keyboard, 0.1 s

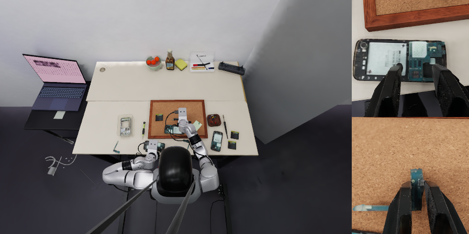R 33 949 464, -4 67 75, 100 0 5, 14. L -130 955 247, 9 77 64, 99 -1 -13, 33. Camera 1002, -1 90 44, 100 1 0

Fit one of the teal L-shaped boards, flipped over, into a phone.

R> a1 r1 s1 j1 x4
